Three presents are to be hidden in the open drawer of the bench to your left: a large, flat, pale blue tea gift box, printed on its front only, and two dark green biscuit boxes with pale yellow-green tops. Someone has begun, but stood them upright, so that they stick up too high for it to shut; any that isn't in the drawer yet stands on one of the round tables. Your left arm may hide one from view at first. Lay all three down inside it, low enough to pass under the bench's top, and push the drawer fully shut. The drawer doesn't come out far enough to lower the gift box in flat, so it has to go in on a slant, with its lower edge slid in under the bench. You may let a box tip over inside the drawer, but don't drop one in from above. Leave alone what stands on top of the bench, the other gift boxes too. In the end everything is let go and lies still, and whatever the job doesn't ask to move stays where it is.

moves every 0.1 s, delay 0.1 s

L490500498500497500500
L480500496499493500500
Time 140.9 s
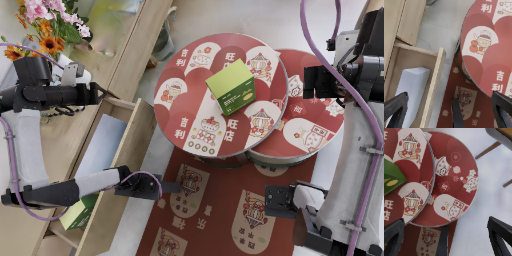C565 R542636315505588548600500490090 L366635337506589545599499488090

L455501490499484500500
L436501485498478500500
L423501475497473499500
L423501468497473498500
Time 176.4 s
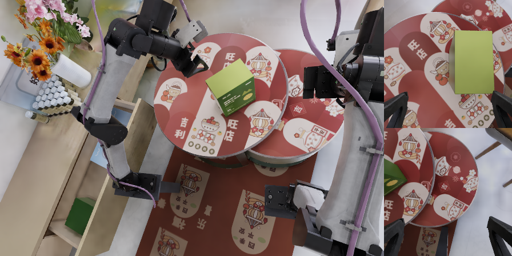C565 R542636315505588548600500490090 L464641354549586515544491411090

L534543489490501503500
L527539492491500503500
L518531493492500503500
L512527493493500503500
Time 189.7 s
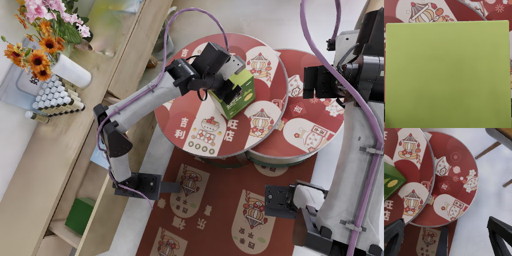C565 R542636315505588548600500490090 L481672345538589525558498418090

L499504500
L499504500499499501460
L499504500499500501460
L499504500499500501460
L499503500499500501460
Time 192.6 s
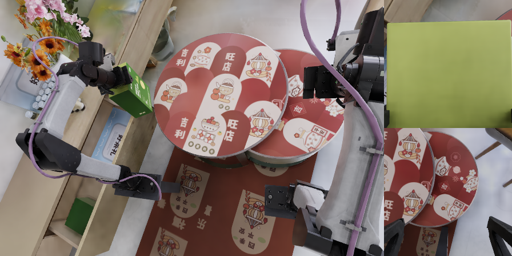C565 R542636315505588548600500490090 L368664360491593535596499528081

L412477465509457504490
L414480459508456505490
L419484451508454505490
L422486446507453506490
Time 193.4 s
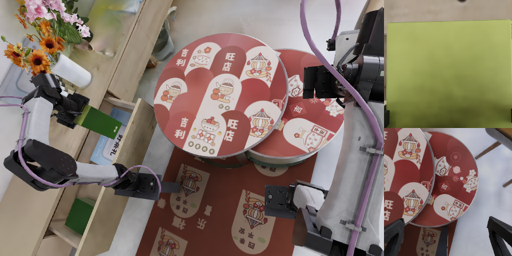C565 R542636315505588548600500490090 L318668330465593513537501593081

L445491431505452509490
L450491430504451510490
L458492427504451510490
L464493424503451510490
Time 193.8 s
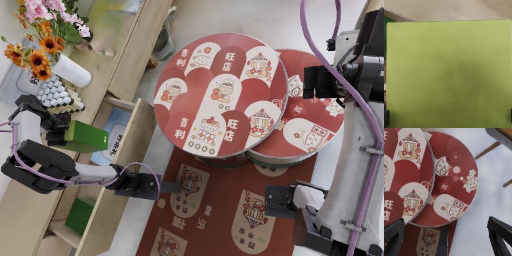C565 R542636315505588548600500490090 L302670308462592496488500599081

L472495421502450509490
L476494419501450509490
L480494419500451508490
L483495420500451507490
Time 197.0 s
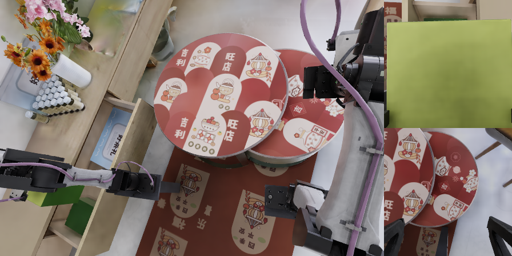C565 R542636315505588548600500490090 L289673257475589462408490537081

L505550502504500508490
L500551503506500511490
L494550504507500514490
L491548506508500517490
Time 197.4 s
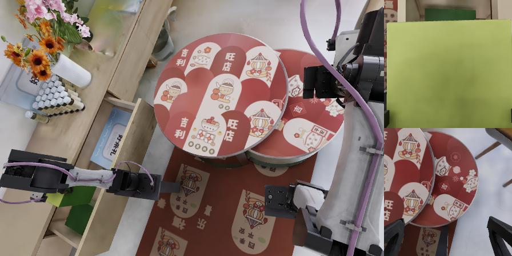C565 R542636315505588548600500490090 L294689256473589463408487536081

L487542508510501521490
L484538509511501525490
L480528510512501528490
L476520511513501530490
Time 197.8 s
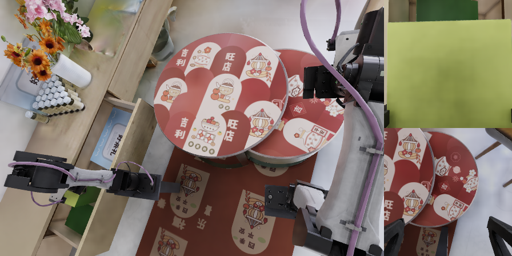C565 R542636315505588548600500490090 L296704256461586467410473535081

L473513512513501530490
L474510513513501530490
L477505512512502526490
L479500511510502523490
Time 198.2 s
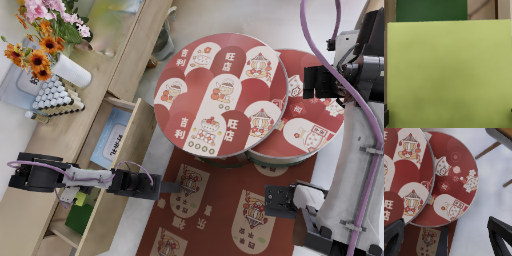C565 R542636315505588548600500490090 L294712256444578473418452531082

L480493510508502518490
L483491510507502514490
L488492509506502510490
L493496508505502507490
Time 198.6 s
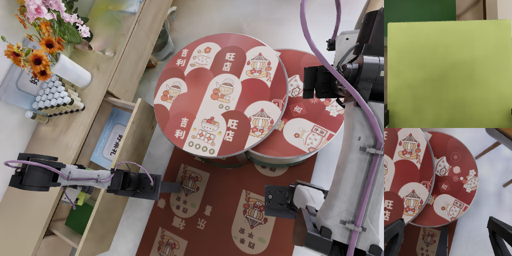C565 R542636315505588548600500490090 L290712257435572476425441530082

L496498507505502505490
L497499507505502505490
L497499506504502504490
L497499504503501504490
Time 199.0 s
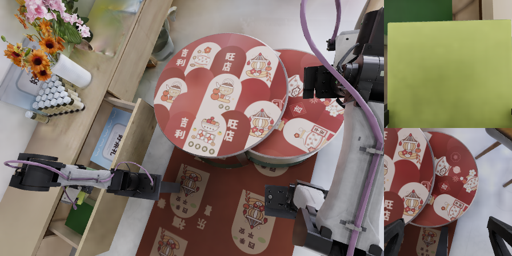C565 R542636315505588548600500490090 L289712258433571478426439529082

L496497502501500503490
L497497501
L498498500
hold
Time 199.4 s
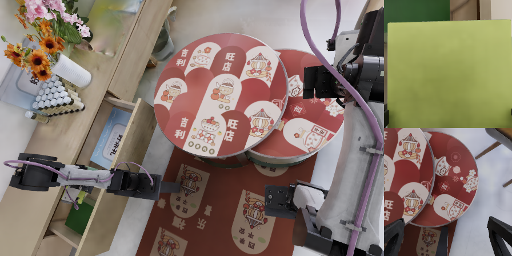C565 R542636315505588548600500490090 L288711259431569480428436528082

hold
hold
L498504501
L495507502
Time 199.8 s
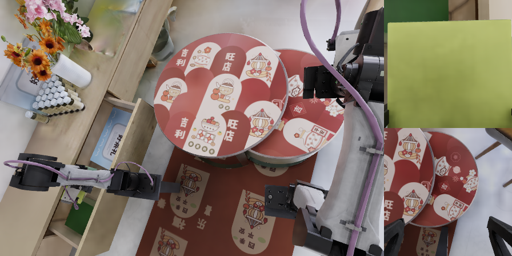C565 R542636315505588548600500490090 L288711259430569480429436528082

L488513504
L480513507
L473512509500500504490
L471509510500500505490
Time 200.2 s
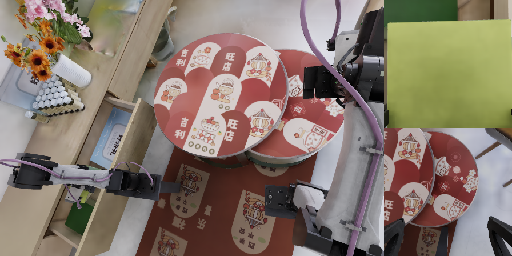C565 R542636315505588548600500490090 L287718260434572480425439528082

L473509509500500505490
L477510508500500504490
L484510505499499504490
L490510503499499503490
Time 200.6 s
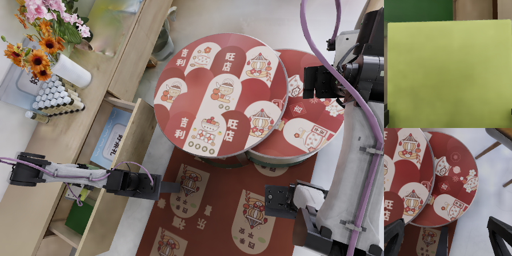C565 R542636315505588548600500490090 L281723262432571481427438528082

L494507501499499503490
L494504501499499503490
L496502500
L497502500
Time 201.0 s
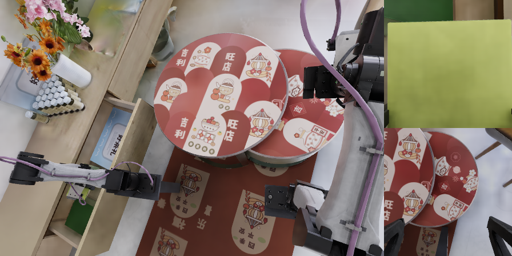C565 R542636315505588548600500490090 L279726263431569480428436527082

hold
hold
hold
hold
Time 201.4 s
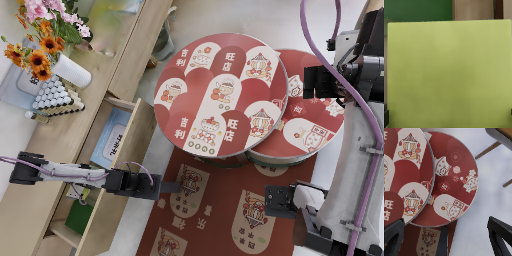C565 R542636315505588548600500490090 L279726263430569480429435527082

hold
hold
hold
hold
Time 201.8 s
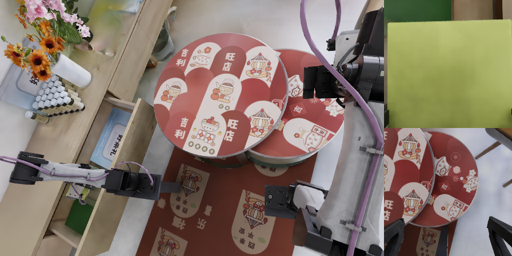C565 R542636315505588548600500490090 L278726263430569480429435527082

hold
L501500500500500499514
L501500500500500499508
L501501500500500499508
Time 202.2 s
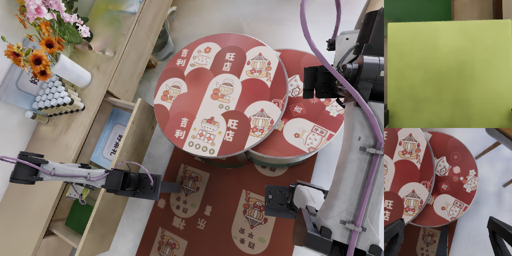C565 R542636315505588548600500490090 L278726263430568479429435527086

L503502500
L504502500
L504502500
L509504498
L513505497
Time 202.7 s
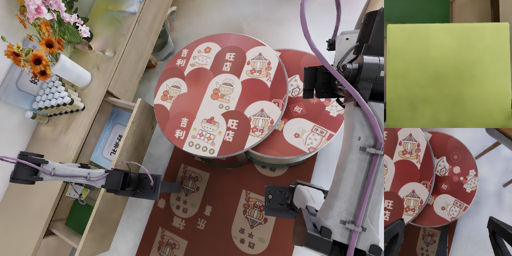C565 R542636315505588548600500490090 L278726263430568479429435527089

L518502495
L519498493
L519488492
L520481491
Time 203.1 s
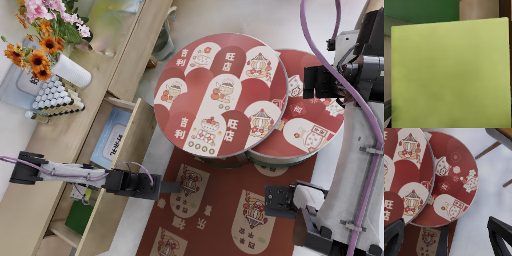C565 R542636315505588548600500490090 L283727262431570479427437527090

L520471489
L522467489
L525465486498511496500
L529468483496520490500
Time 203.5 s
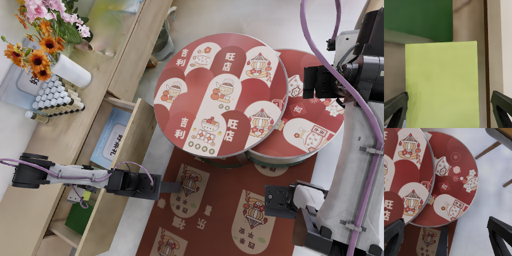C565 R542636315505588548600500490090 L288715259427565479431432526090

L532480481493531484500
L533492486491541479500
L536503493491548474500
L533502499492552474500
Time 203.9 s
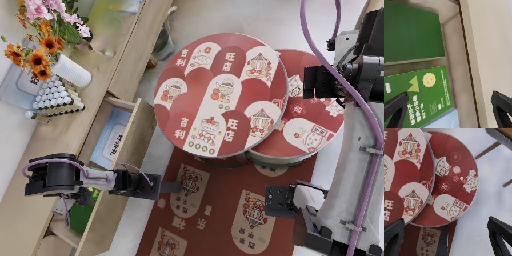C565 R542636315505588548600500490090 L293701247427567487435439544090

L531498502492555478500
L533497502493557480500
L538502501490558482500
L540506499488559485500
